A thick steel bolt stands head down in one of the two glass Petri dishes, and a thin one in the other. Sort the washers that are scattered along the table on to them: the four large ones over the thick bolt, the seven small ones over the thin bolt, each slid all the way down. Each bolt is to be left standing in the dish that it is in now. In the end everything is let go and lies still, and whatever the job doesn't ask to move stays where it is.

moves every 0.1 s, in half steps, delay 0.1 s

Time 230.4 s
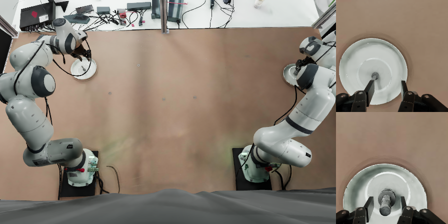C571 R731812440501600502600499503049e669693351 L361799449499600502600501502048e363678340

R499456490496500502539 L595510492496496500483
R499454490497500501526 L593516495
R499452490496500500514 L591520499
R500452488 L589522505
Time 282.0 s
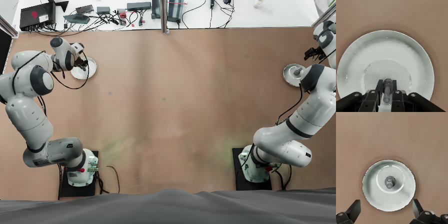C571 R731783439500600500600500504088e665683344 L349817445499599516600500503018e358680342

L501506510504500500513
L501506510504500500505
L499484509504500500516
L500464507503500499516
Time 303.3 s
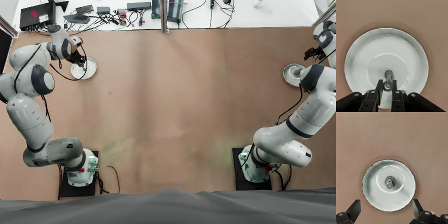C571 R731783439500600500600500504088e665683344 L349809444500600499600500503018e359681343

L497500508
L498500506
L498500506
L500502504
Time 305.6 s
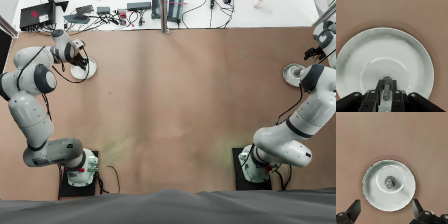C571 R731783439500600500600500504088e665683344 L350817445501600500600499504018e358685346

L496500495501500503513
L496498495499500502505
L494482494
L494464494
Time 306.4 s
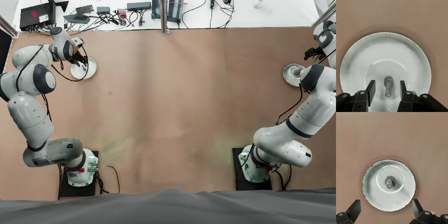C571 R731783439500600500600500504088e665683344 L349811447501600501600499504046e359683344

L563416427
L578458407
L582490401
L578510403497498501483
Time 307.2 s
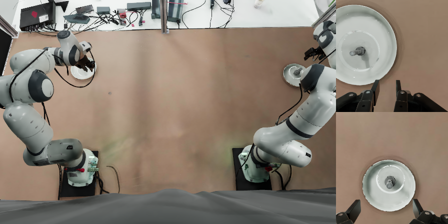C571 R731783439500600500600500504088e665683344 L369806430501600500600499502030e366671332

L569506414
L569506414
L569506414
L568506415
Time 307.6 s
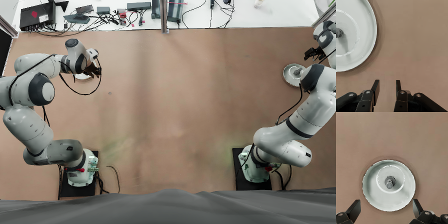C571 R731783439500600500600500504088e665683344 L380810420501600500600499502030e369669329

L567510417
L564514418
L559514422
L539506439
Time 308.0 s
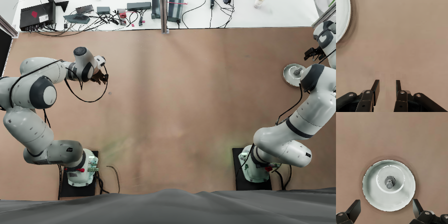C571 R731783439500600500600500504088e665683344 L390814411502600499600498503030e372667327

L528506449
L520506458
L518506461
L516508463
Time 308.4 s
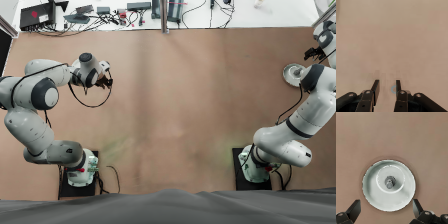C571 R731783439500600500600500504088e665683344 L395817405502600499600498503030e374667327

L516508467
L509502475
L505504482
L501506487
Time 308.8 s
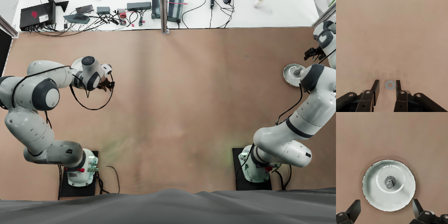C571 R731783439500600500600500504088e665683344 L398819402502600499600498503030e375667327

L500512488
L500516488
L503520488
L502518489
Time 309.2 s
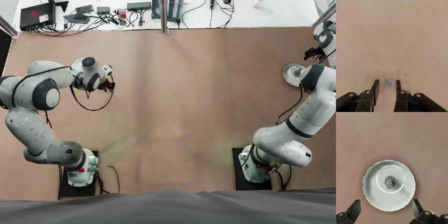C571 R731783439500600500600500504088e665683344 L398820401502600500600498503030e375668327

L501514491
L497508493
L496504495
L496502495
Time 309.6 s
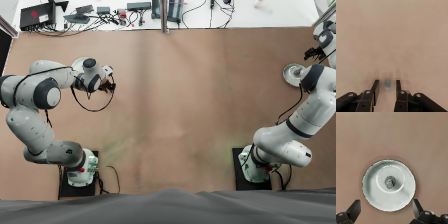C571 R731783439500600500600500504088e665683344 L399822401501600500600499503030e375668328

L496502495
L499500494
L498500496
hold
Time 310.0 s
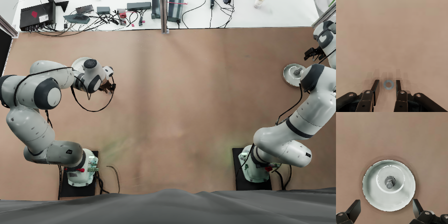C571 R731783439500600500600500504088e665683344 L399823400500600500600500504030e376668328

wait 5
L501502498
L500506496
L500510496
L502512497
L501512498
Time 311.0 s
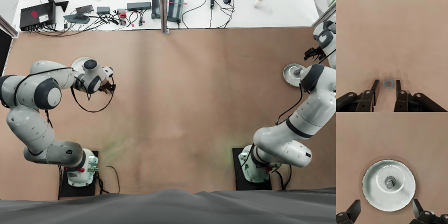C571 R731783439500600500600500504088e665683344 L398823399500600500600500504030e376668328

L502514501
L502514501
L503514502
L503514502
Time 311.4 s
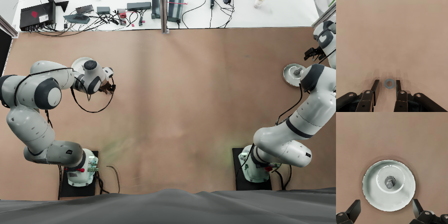C571 R731783439500600500600500504088e665683344 L398824399500600501600500504030e376668329

L503512502
L503512502
L502512504
L502510504
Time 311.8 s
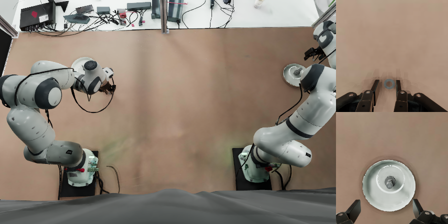C571 R731783439500600500600500504088e665683344 L398824399500600500600500504030e376669329

L502508504
L501504506
L501500506
L501500506
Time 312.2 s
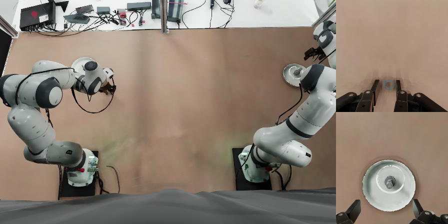C571 R731783439500600500600500504088e665683344 L398825399500600500600500504030e376669330

hold
hold
hold
hold
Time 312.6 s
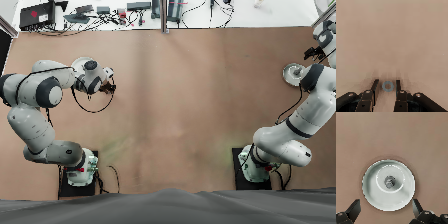C571 R731783439500600500600500504088e665683344 L399825400500600501600500504030e376670330

hold
L499498497499500502495
L499498497499500502495
L499496497499500502490
L499496497498500499494
L499496497498500499475
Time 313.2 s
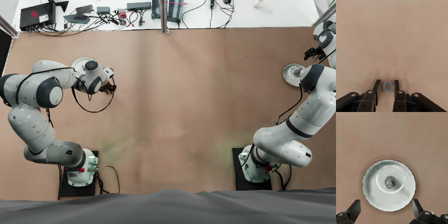C571 R731783439500600500600500504088e665683344 L399825400500600501600500504023e376670330

L499496497498500499479
L499498497498500499481
L499496497498500499482
L499484497500500500482
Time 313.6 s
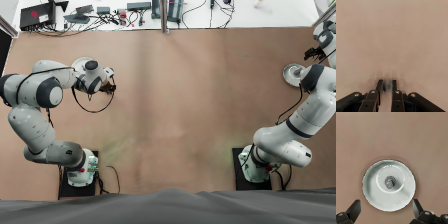C571 R731783439500600500600500504088e665683344 L399825400500600500600500504018e376670330

L499470497500500500482
L490444508
L482418517
L465410532
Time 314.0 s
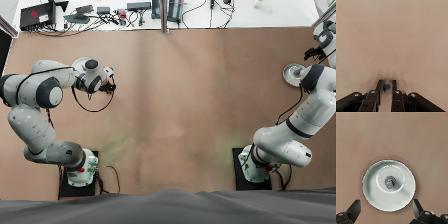C571 R731783439500600500600500504088e665683344 L398823401498600499600502504018e376669329

L449412543
L441424548
L436444552
L437460555
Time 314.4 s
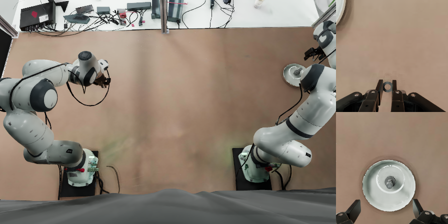C571 R731783439500600500600500504088e665683344 L389812409498600500600502505018e373666325

L436468559499504494490
L456480543499504494490
L455486548499502494490
L454492554
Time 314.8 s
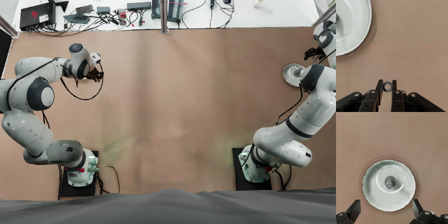C571 R731783439500600500600500504088e665683344 L380808415498600500600502504018e370666325

L446492565
L458496554500502496490
L456496557500502496490
L452496560499504494490
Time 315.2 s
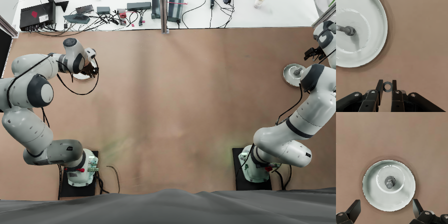C571 R731783439500600500600500504088e665683344 L372806423497600500600503505018e368668328

L444492566499504494490
L457494556500504493490
L453494558502502494490
L452496560502502494490
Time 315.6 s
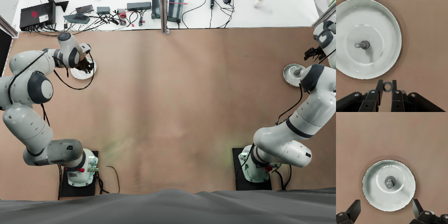C571 R731783439500600500600500504088e665683344 L363804430497600500600503505018e365671332

L449494565499502494490
L460496555499504494490
L464502553500504493490
L469508549502504494490
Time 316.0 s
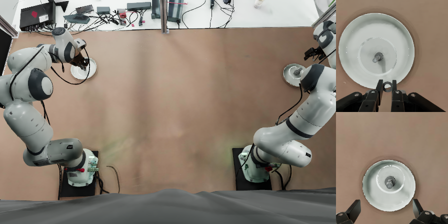C571 R731783439500600500600500504088e665683344 L355803437497600500600503505018e363674335

L472508544502502494490
L475508539502502494490
L480506535500502493490
L489504529500504493490
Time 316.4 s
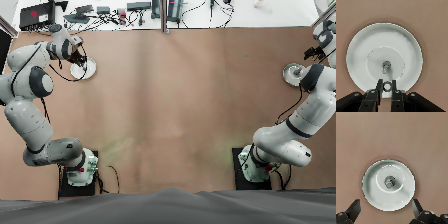C571 R731783439500600500600500504088e665683344 L351803441497600500600503505018e361676338

L495508523500504493490
L497512519502504494490
L499516516502504494490
L498520515502504494490
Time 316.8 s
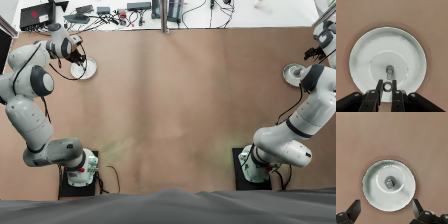C571 R731783439500600500600500504088e665683344 L350804443498600499600503505018e360678340

L496520517502502494490
L496514517503502495490
L498508518503502495490
L501504517503504495490
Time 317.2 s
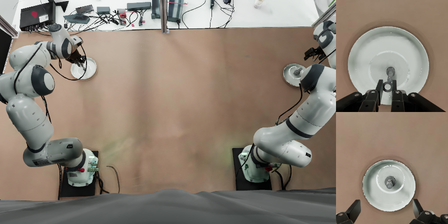C571 R731783439500600500600500504088e665683344 L349807443498600498600502505018e360680342

L502502515503504495490
L503502514503504495490
L502502511503502495490
L502502511
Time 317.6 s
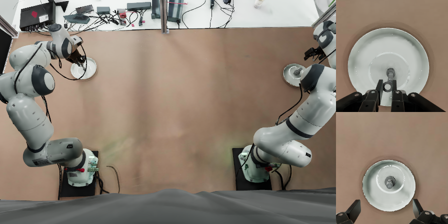C571 R731783439500600500600500504088e665683344 L349807444499600499600502504018e360680342

L499502509
L498502506
hold
hold
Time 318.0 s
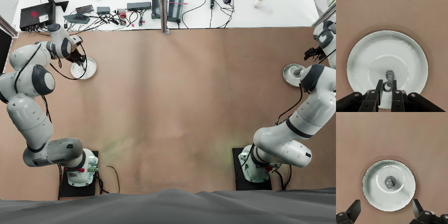C571 R731783439500600500600500504088e665683344 L349807446500600500600500504018e360681343

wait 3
L503498499
L506498502
L506498502
L504500500
L504500500
L504500500
L504500500
L504500500
L504500500
L504500500
hold
hold
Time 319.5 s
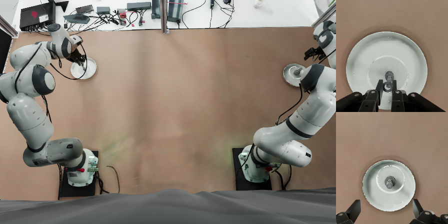C571 R731783439500600500600500504088e665683344 L349807446500600500600500503018e360681343

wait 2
L500506500
L501512503
L502516504
L501514506
L501510506
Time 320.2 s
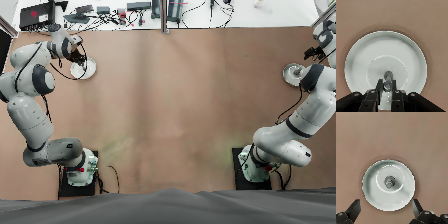C571 R731783439500600500600500504088e665683344 L350808446500600500600500503018e360681343

L500504504
L500500504
hold
hold
hold
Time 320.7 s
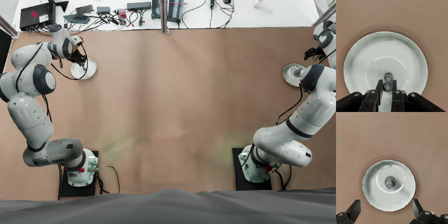C571 R731783439500600500600500504088e665683344 L350809446500600500600500503018e360682344

hold
hold
L499506497
L499510494
L499516494
